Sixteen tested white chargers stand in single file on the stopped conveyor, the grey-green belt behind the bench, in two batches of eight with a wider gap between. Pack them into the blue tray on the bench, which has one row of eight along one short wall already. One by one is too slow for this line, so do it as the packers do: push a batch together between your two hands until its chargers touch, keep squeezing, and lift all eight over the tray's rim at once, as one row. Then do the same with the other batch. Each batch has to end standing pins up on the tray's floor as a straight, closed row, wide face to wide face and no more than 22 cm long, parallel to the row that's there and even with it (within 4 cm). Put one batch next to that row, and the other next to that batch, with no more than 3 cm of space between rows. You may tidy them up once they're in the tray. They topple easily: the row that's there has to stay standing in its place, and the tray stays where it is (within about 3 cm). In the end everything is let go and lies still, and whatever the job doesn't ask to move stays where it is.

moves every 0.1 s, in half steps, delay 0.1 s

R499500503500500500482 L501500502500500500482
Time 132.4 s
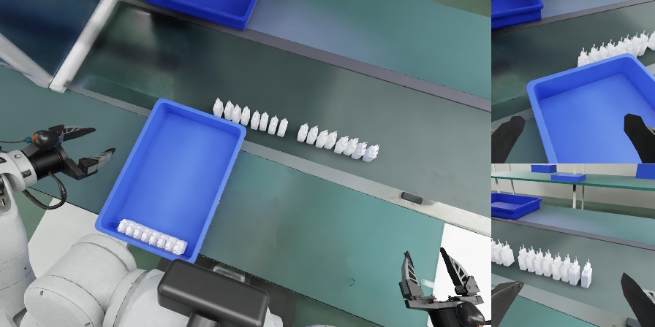C574 R599665245495528596600500505082e533675154 L412665312555560558573499432083e387665207

R499500504500500500482 L503502501500500500482
R494502519500500500490e505482479 L508506506500500500490
R492502532e507480476 L515508512e485476488
R479508554493498498500 L526514520499502503500e479472495
R473506575492498496500 L534526520496504506500
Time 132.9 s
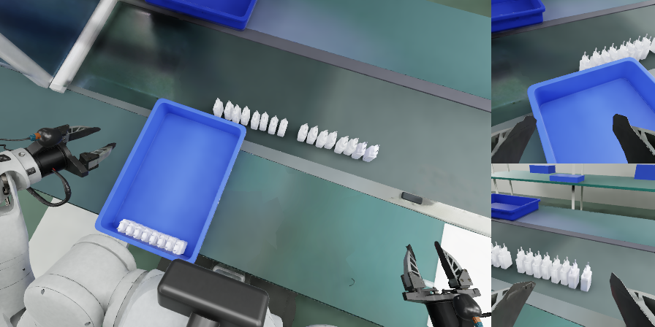C574 R598665250497529596600499504065e535673152 L413666314554560559574499433065e386664207

R459502601490494495500 L549530531496504506500
R453504618485494493500 L558532543496504508500
R438502630481492490500 L570534549496508512500e471494561
R428504633481492488500 L576538554496510514500e467488575
R420504630478492486500 L578540553495510515500
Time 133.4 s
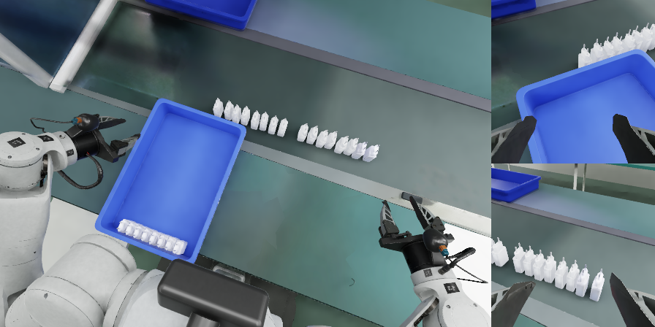C574 R587668281498545590600493506064e554673161 L428676326550568554572503430065e380660220

R417504625476490487500 L577540556494508513500
R415502613479490488500 L575538556494508513500
R416522604472494487500e682360595 L567542551493510515500
R410536599469496483500e653368633 L561540548495508515500
R412542594468496482500e617388664 L561534553498506511500
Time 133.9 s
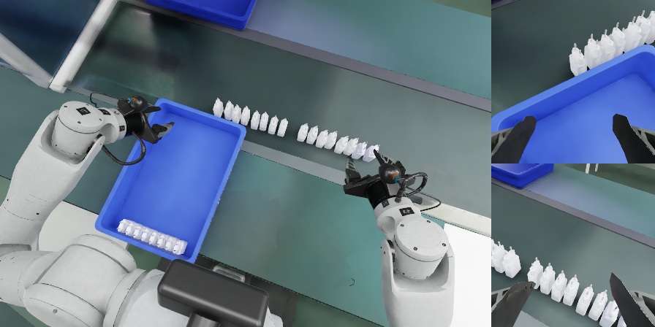C574 R569667305495555584599489513064e581663177 L445686338545576547568506427065e373652241

R421544583465492478500e587386671 L560530551499506509500
R424542580463484479500e561382674 L556522552500506506500e517470590
R428540574458470477500e546352673 L556518550496516508500e522460594
R432540571453458476500e525318674 L546520552496524514500
R440542565452448477500e501312667 L545510554497534516500
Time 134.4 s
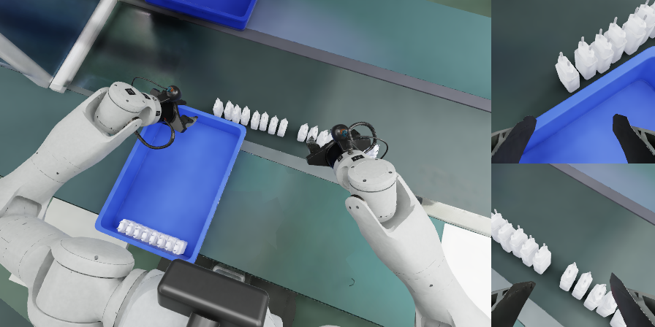C574 R548675320488572568595487530064e595643208 L459698348542582538559507420065e378645265

R452542563451444475500e472326662 L549510549493542517500
R471544561459442474500e450352647 L543506551494544519500
R482542557467446478500e432384628 L544506548495544517500
R486552550473448482500e421418613 L541508543495544517500
R486556545477450483500e409448604 L536512536495544517500
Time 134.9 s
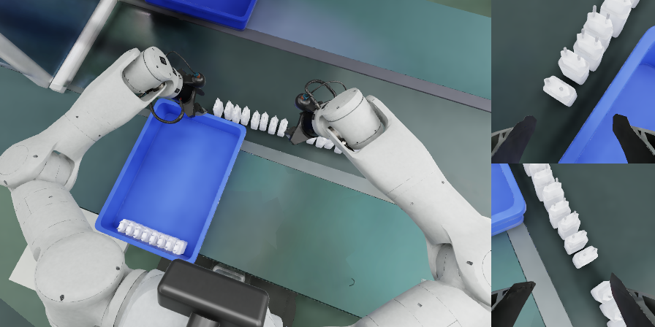C574 R531688333472591530564495577064e585616242 L469705358537592513518507402065e396642287

R497558541481458483500 L530510532498544518500
R499560540484460484500 L527512529497542520500
R507560538489468487500 L523510524497542520500
R510560535495478491500 L519508519497540520500
R514552529501490496500 L514506514497530516500
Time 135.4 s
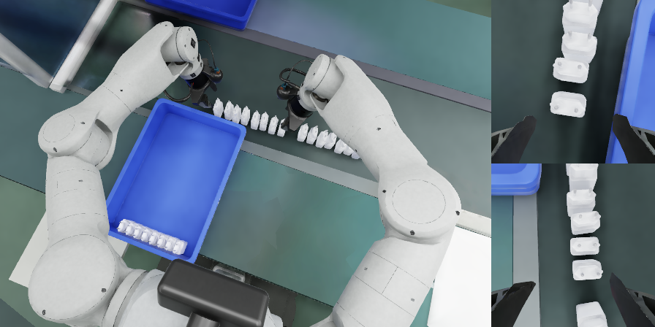C574 R530701342476596510535499594064e566613261 L474709364524597498480503402065e414637299

R511546524 L512504511500522511500
R510532518502500499500 L506502506500510506500
R506524511 L506502504e515482507
R506512506 Le506482504
R503508501 L496498506
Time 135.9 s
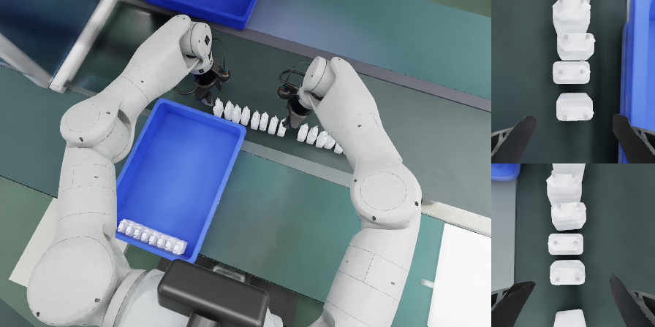C574 R532709347476597511532498595064e559621265 L476710365517598494468500405065e424634303

hold
hold
hold
hold
R499518498 L500518500500500500487
R499536498 L501536497500500500487
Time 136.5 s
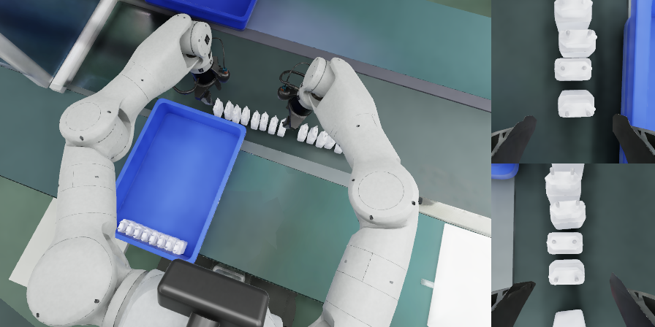C574 R532711347477597511532497595064e558623265 L476711366517598495468501405059e425635303

R500558494 L499558492498500501493
R500568494 L499570492
R500570494500502500491 L499574492
R499568496500502500491 L499572492
R499546498500500500495 L500548494
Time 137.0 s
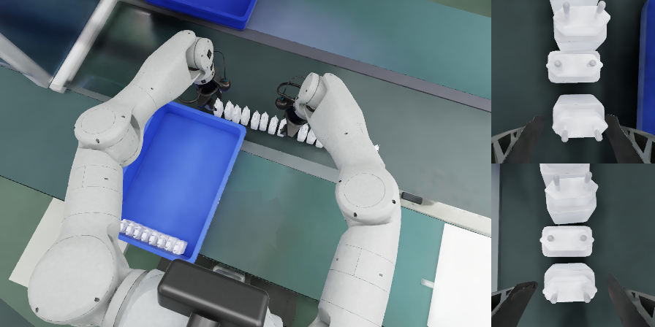C574 R532727346477597511533497594056e555630266 L476727366517598495468501405053e429640302

R499526498 L500528494
R503508501500500500468 L501512497500500500472
R502504499500500500468 L501506497500500500472
R503500501500500500482 L499502498500502500485
R502500499500500500487 L499502498500502500487
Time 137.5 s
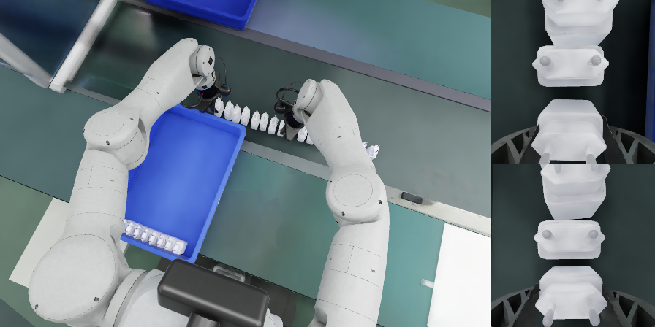C574 R532730346476597511532497595038e552634266 L476730365517598495468500405039e431642301

R500500500500500500487 L499502498500500500487
R500500500500500500487 L500502500500500500487
hold
hold
hold
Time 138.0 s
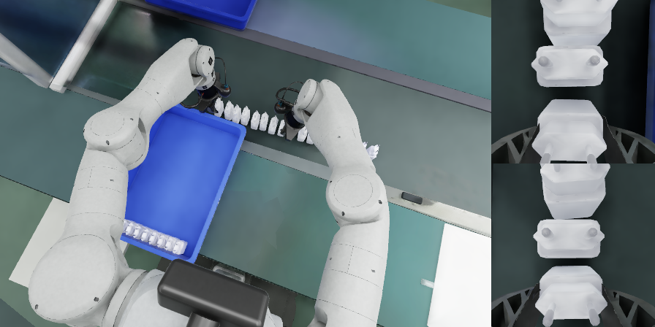C574 R532730346476597511532497595038e552634266 L476730365517598494467500406039e431642301

hold
R500498500 L502498499
R498496501 L506496498
R496496499 L514496493
R494496500 L526496489
R494496502 L532498489
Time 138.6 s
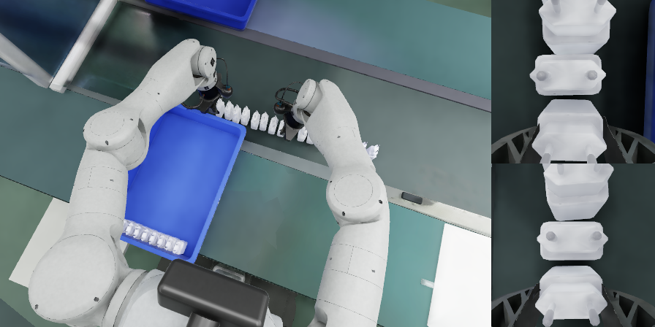C574 R531730345477597510532498595038e552634266 L477730364516599495468500405039e431642301

R493496505 L538498489
R491496505 L542498485
R491496505 L542498485
R491498505 L542498485
R491498505 L542498485
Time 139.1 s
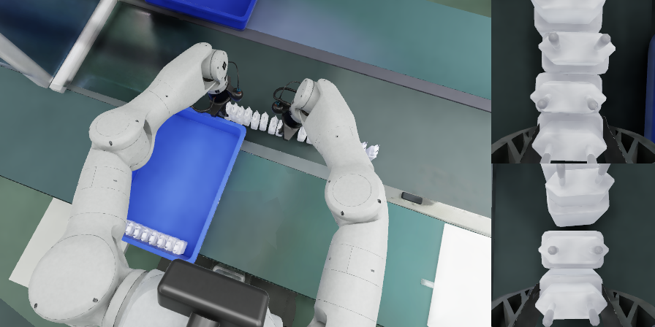C574 R530729346477597511532497595038e552634266 L486730361516599495468500405039e434643301

R491498503 L540498486
R492498503 L540498486
R492500503501502504490 L532496489499502496490
R490500501502500506490 L532496489498502494490
R487494500500498506490 L528492490498502494490
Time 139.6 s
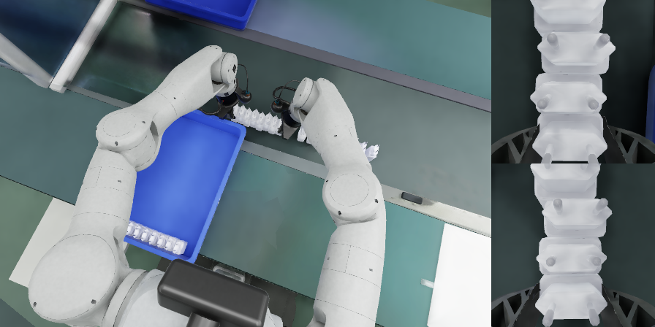C574 R530729347477597512533497594038e551634266 L491730360516599495469500405039e436643301

R485488499 L526486491498504494490
R484476502 L523476492498504494490
R482466504 L521464493498502494490
R480472505 L520468495
R480482503 L520478495
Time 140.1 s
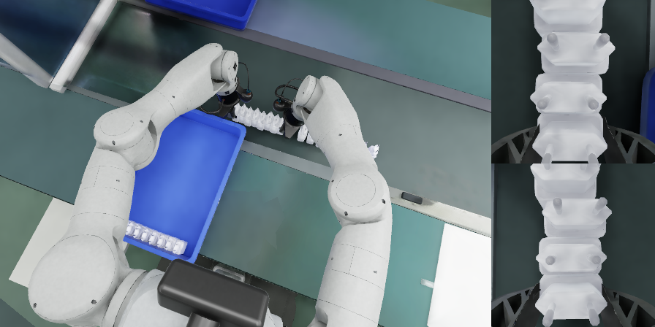C574 R531726347476597511533497594038e553632266 L492727359517598494469500405038e436642302

R480490503 L519486493
R480490503 L520486495
R480492503 L520488495
R480492503 L520488495
R480492503 L519490493
R480492503 L519490493
R480492503 L520488495
R480494503 L520490495
R480494503 L520490495
R480494503 L519490493
R480494503 L519490493
R480492503 L520490495
R480492503 L520490495
R482482502 L519478493
R482470502 L519466493
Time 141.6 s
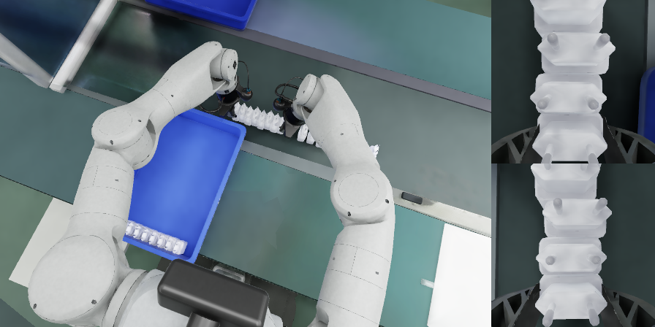C574 R530725346476597511533498594038e554630266 L492726359517598494469500405038e435641302

R480448505 L520444495
R480432505 L520430495
R475422502 L515418495501504496490
R471420497 L509414490501504496490
R455428486 L495424479501504496490
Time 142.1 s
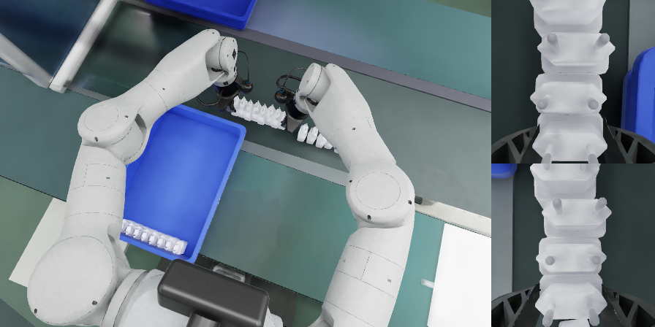C574 R530712346477597511534498594038e559623265 L492713358516598494469499405038e429636303

R441438476 L481434469501504496490
R419458456502496506490e534480482 L457456451499504496490
R406472444502498506490e533494480 L444472437498504494490e400474476
R392486428500496506490 L430484421498504494490e389476463
R384490418500494506490 L421486413
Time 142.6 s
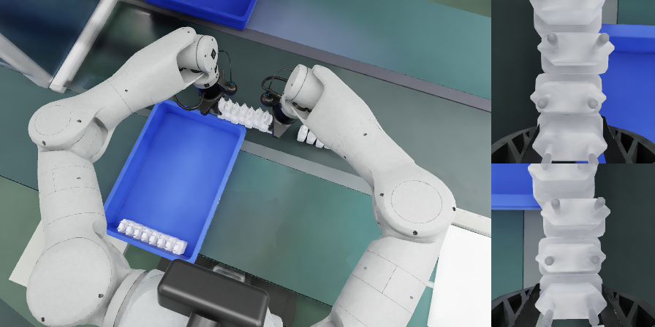C574 R517703336477597512536497593038e566616261 L479703349517598495469500405038e410630299

R385492413499494504490 L421490407
R385492409499494504490 L420492405
R386490411500494506490 L420490405
R388490410500496506490 L420490405497504499490
R388494410500496506490 L422494404
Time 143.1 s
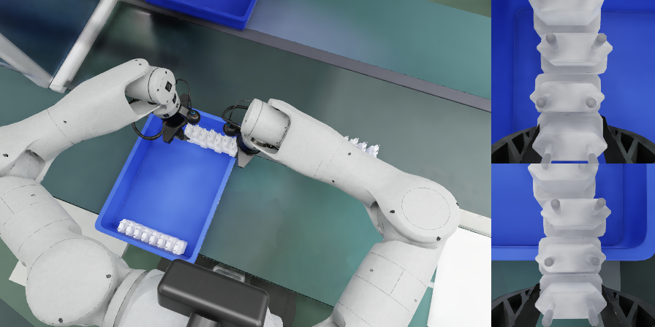C574 R493703315477597511536498593038e568620260 L455703328517598495469500405038e384626281

R389496412499494504490 L422498404499504496490
R390504411499494504490e449486529 L423506402498504494490
R392510411501494504490 L423512402496504495490
R394522410501494504490 L426524399495504498490
R395530407499496504490 L428534398
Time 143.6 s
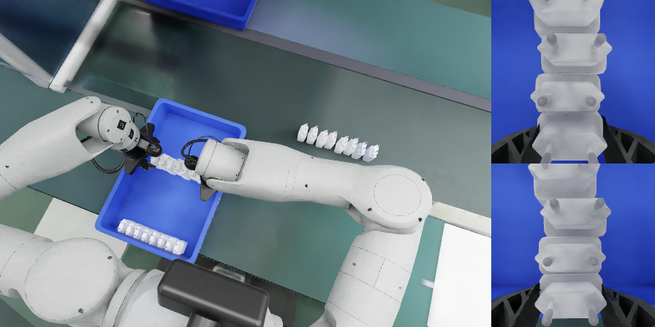C574 R470706293477597510536499593038e558620265 L431706306517598495467501406038e368617256

R406536406498498507490e430512525 L438540397e489436415
R417540404498498507490e429500521 L450544395e499432430
R440540415 L467546393494504496490
R451540422 L478548402494504496490
R462538441 L492542424495502498490
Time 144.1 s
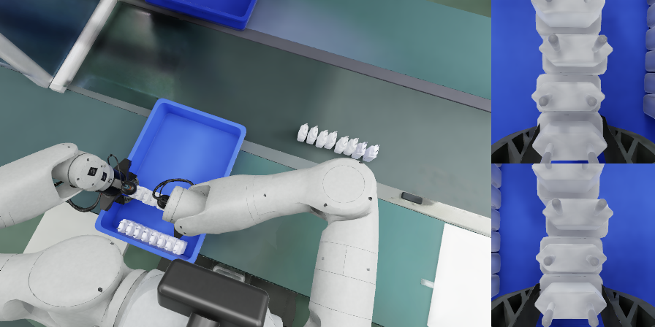C574 R452718270476597509535500594038e543626270 L415717285516599496466501406038e366605238

R471534455e465516504 L500538441494502496490
R481524477e475506502 L511528464496502495490
R486514490 L514520478
R492508501 L514514491
R494504502 L510510492499504496490
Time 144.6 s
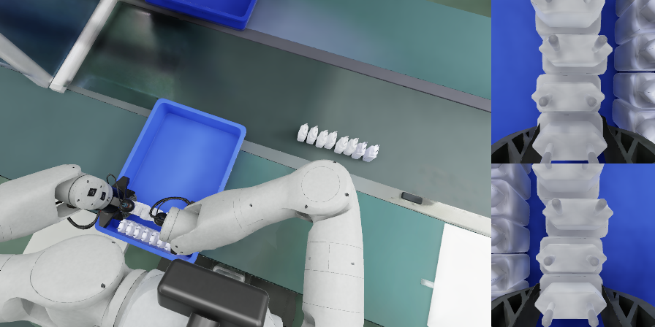C574 R449726261475597508534501594038e537630270 L411726276516599494467500406038e366603237

R494504502503502501490 L509508495
R494504502 L509508495
R494504502 L507508495
R495504504 L509506497
R499504503 L508504497500500500490
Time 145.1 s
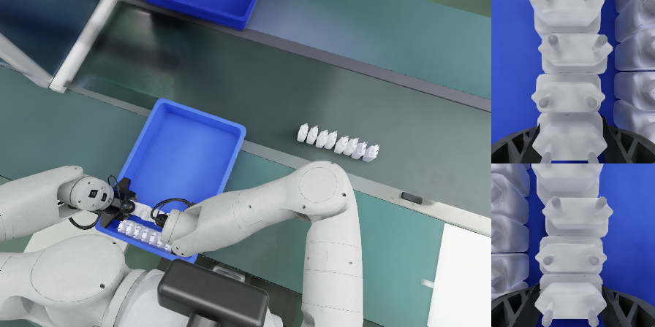C574 R449727261476597509534500594038e536631270 L411728276517598494466500406038e366604238

R501504502500500500490 L504502499e501496510
R503504501 L506500498e501494510
L505500496
L506500498
L506500498
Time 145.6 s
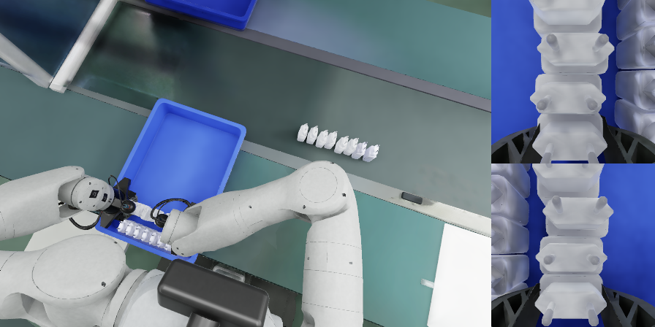C574 R449727261475596509534500594038e536631270 L411728276516599495466500406038e366603240

L506500498
L506500498
L506500498
L506500498
L506500498
L506500498
L506500498
L506500498
L506500498
R503502501500502500514 L506500498499502498514
R503502501500502500509 L506500498499502498509
R503502501500500500505 L504500499500500500505
hold
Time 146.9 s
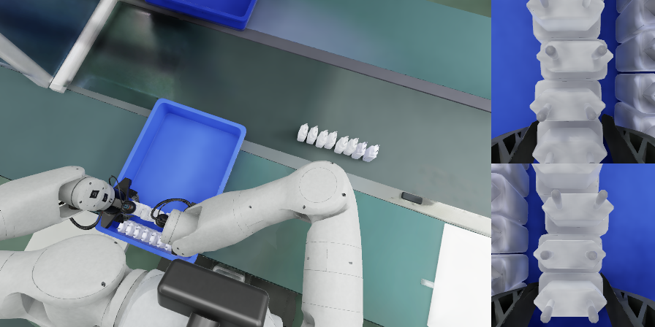C574 R449728261475596509535500594047e536631270 L412728275516599494466500406047e367603239

hold
hold
R500486500 L502486499
R500474500 L502474499
R498444501500500500505 L499446503500500500506
R498422501500500500505 L498422505500500500506
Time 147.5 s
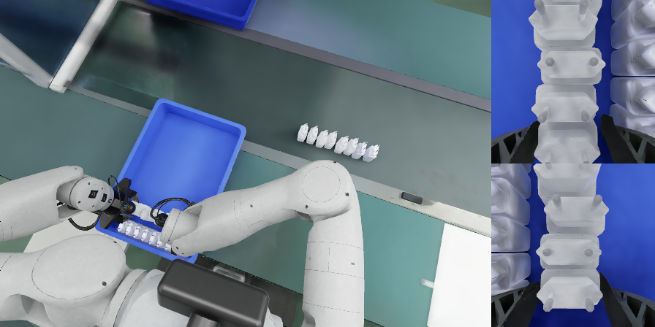C574 R450724261476597509535500594048e537629270 L412724274517598493465499406048e367601237

R495414504503498501516 L495416510503498501515
R498418505503498501513 L496420508504498501512
R505444507503500501507 L503446509504500501507e513468472
R512468509 L507470513e507482495
R529488509e521464495 L521490512
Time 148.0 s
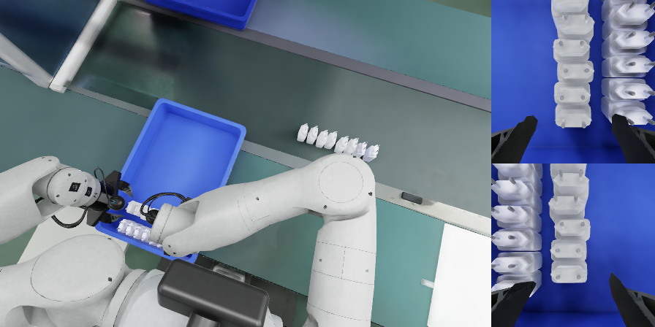C574 R450707262476597509535500594064e541619270 L413707276517598494465501406064e369594227

R539496516e531460491 L533498516499498498500
R562500527 L555500525
R578500528501498497500 L567498534501500496500
R597500534 L589498541502502493500
R609500538501500497500e588458456 L599498546502500493500
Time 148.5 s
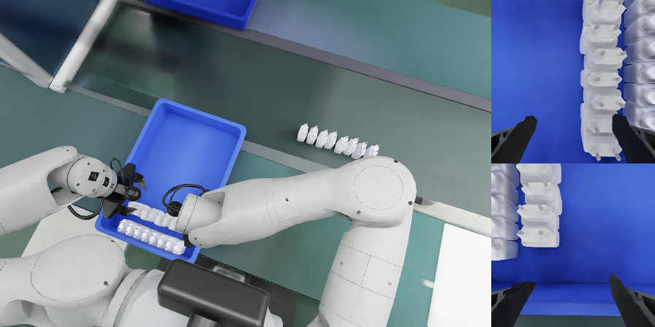C574 R465706268476597509534499594064e554612266 L425707281519598494467501406064e368601237

R624500545e590448443 L614498553502500493500
R634498550504500494500 L622498559502500493500
R641500552502502495500 L629496559501502491500
R640500548501502497500 L631496558501500491500
R644500553502504495500e554456426 L631496560503500490500
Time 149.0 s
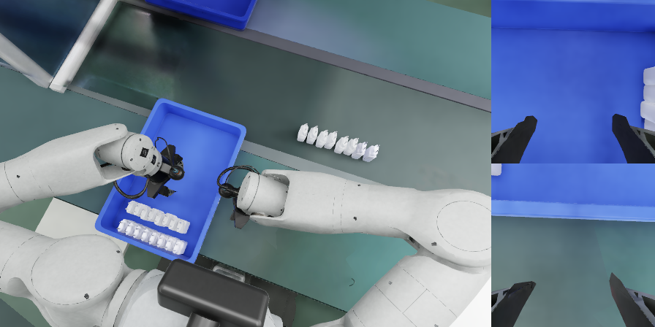C574 R497706279477597511533497594064e577604250 L454707295524597495470502405064e371621262

R643498556e538458434 L631496560503500490500
R645496557502502495500 L629496561501500491500e587586586
R645498557 L631496560501500491500e597580576
R644498555503502497500 L633500553499498490500
R645498557502502495500e525510464 L629498554499498492500
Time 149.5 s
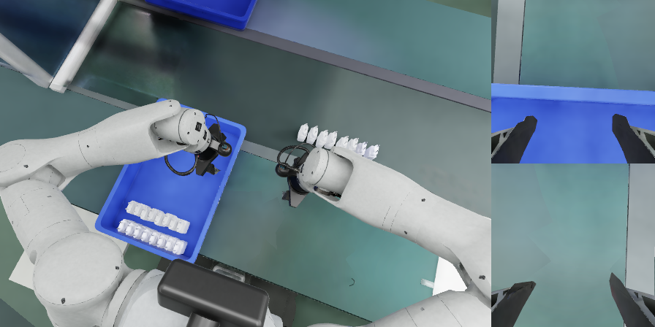C574 R537706294480597512533495594064e587597234 L489707311531595497471506404064e394641286

R645498557502502495500e522520473 L628496557500498494500
R641500557 L628496557502498493500
R641502552503502497500 L626496557502498493500
R644502553502502495500 L625498556502498493500
R634502550 L619498554500498494500
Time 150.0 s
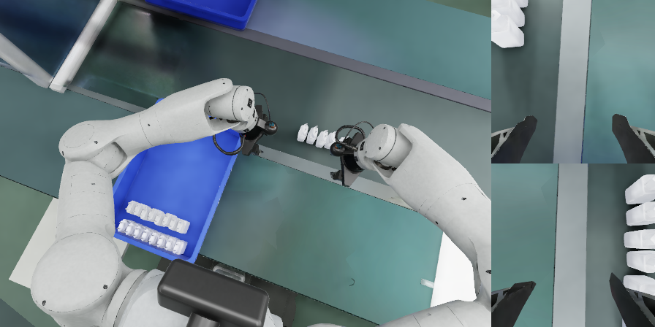C574 R569706307482597514532493594064e590600231 L518707325537593498473508404064e420647297

R629502548501502496500e500542523 L613498549500498494500
R614504541e498548524 L599498546501496496500e606500501
R594506539504504499500 L588500539501498496500
R575508531 L571504528
R561512523 L555506525501498497500
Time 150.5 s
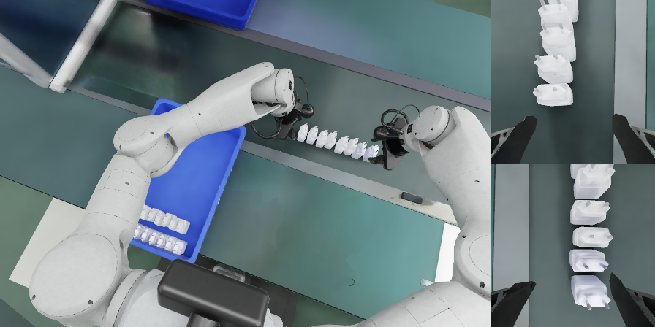C574 R600707318485598515533490594064e589610238 L545707337541591498475509404064e447647299

R540512518 L536508519
R527510512 L524508513
R513506506 L512504509
R506504504 L506500506
L500500506
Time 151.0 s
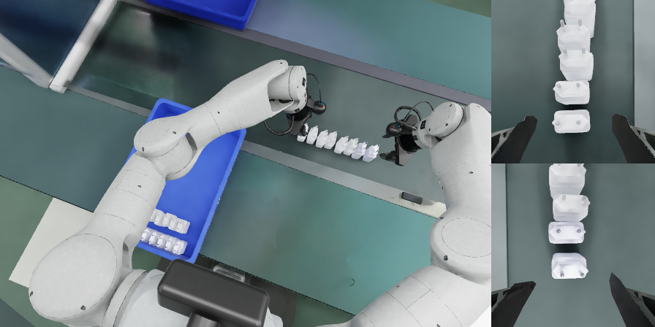C574 R607709321485598515533490594064e586616243 L551709339542591498475510404064e456645297

L499500504
R496498501 L497500503
R496498501 L497500503
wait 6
R500518500 L500518500499498498500
R500536500 L500536500
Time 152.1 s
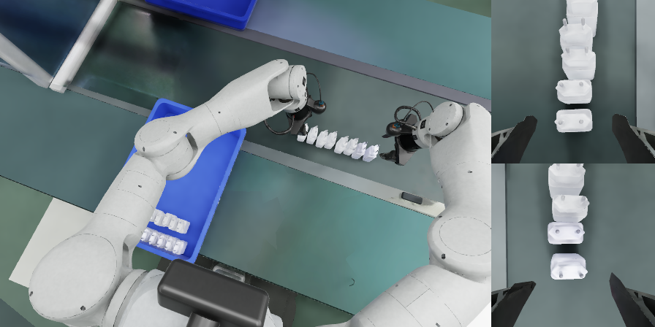C574 R606709321485598516533490594064e585617244 L551709340542591499476510404064e457646297

R501560496 L499562496
R501572496 L501572496498498501500
R501576496499500498491 L500576494498498501491
R503572497499500498491 L499572492498500501491
R503548497500502500495 L499550492498500501495
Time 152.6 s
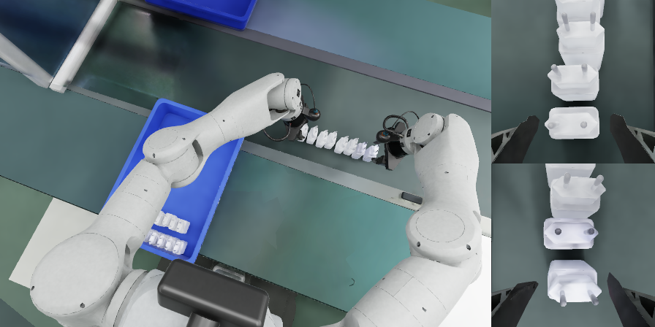C574 R606726321485598516532490594056e582626247 L550726341543590500477511403057e460650294

R503528497 L500530494
R504510499500500500468 L501514497498500501468
R502506499500500500468 L501506497498500501468
R504502499499500498482 L501502496500500500482
R502502499499500498487 L501500496500500500486
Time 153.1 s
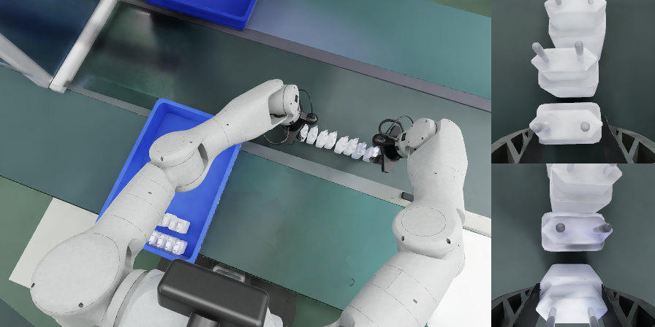C574 R606729321485598516532490594038e580631248 L550729340543590500478510403039e462652292

R502502499500500500487 L501502497500500500486
R504502499500500500487 L500502500498500501486
hold
hold
hold
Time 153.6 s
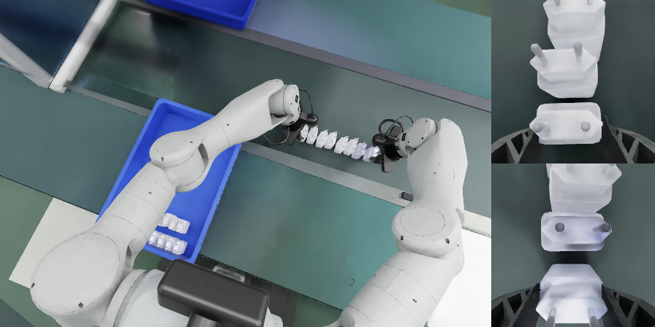C574 R606729321485598516532490594038e580631248 L550729340543590499478510403039e462652292

hold
R499500498 L501498497
R497498499 L501496497
R488498502 L502496499500506500490
R480498505 L498498501501510502490
R467498509 L499498504503512501490
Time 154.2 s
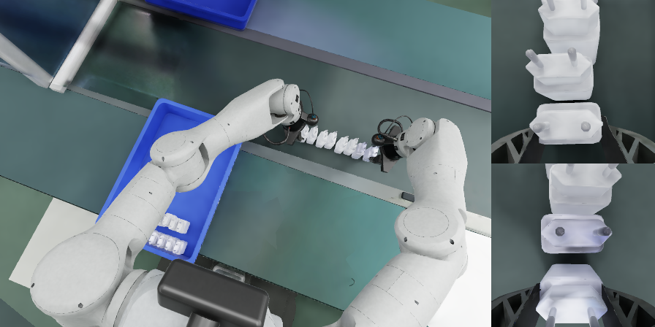C574 R605729321486598516533490594038e581629248 L551729339542591497474509404039e463651292

R462498511 L501498504503514501490
R458498513 L501498502501508502490
R458498513 L503498501
R456498513
R455498516
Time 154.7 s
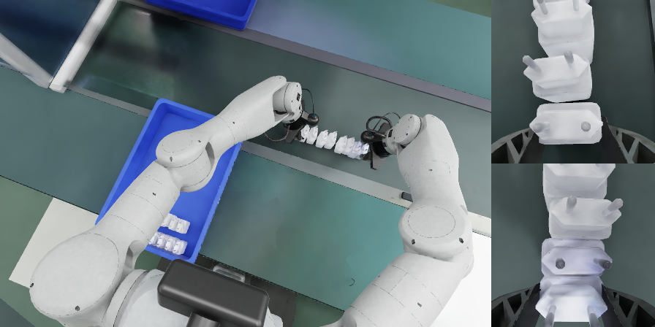C574 R597729324486598516533490594038e581627249 L551729340542591496468510406039e466649292

R455498516
R453498517 L501498502
R450498515
R452498515
R460498512502498506490e500508500 L502500499499502498490
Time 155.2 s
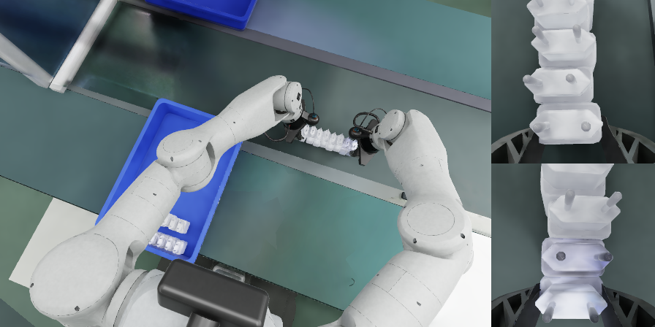C574 R589729327487598516534490594038e580625250 L551729340541591496468510406039e467649292

R462498511503496508490e501510497 L503498497498502494487
R463494511501498510490 L505496496499500496487
R467490509501496508490 L507492495499500496487
R471480508503496508490 L511480494
R474468509502496506490 L513468493
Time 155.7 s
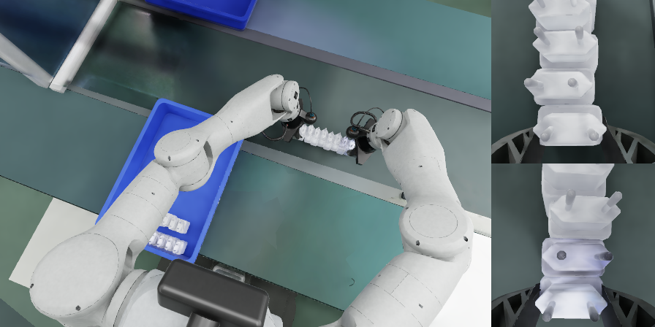C574 R587728327485598516534490594038e581625249 L549729341542591496469510405038e465649292

R478470510 L514468493
R479476512 L514474493
R479486507 L514484491
R479490507 L516488492
R479494507 L516490490
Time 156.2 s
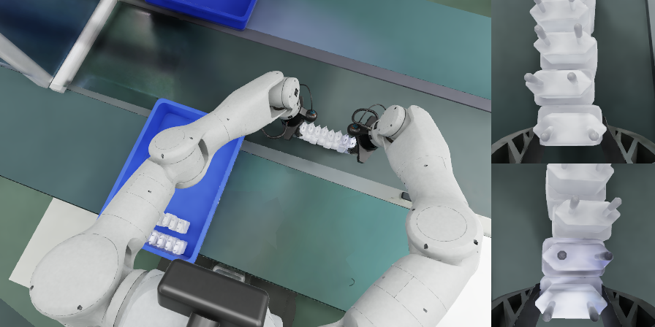C574 R587725327485598516533490594038e581623249 L549725341542591496469510406038e463649294

R479494507 L516490490
R481494507 L516490490
R481494507 L516490490
R480494509 L516490490
R480494509 L516490490
R480494509 L516490490
R479494507 L514490493
R479494507 L514490493
R479494507 L514490491
R479494507 L516490490
R479494507 L516490490
R479494507 L516492490
R479482507 L516480490
R479470507 L516468490
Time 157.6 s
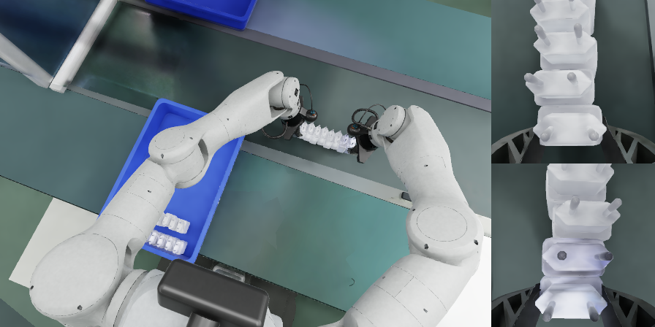C574 R587724327485598515534490594038e582621248 L549725341542591496469510405038e462648294

R482448509 L516446492
R480434509 L516430492499504496490
R476424511 L511418494501504496490
R471420508 L506414494501504496490
R455428505 L490424489500504494490
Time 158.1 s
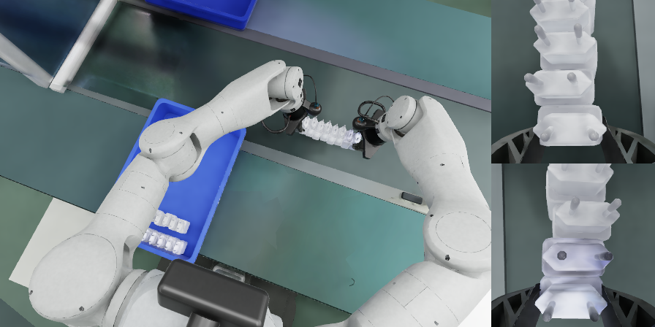C574 R586710327485598515534490594038e584614245 L548711341541591495469509406038e455645297

R439438502e514472478 L476434487500504494490
R411460495502496506490e514482478 L447458481
R391474492503496508490 L428474476
R371486482502494506490 L406488467
R360488477500496506490 L393490461
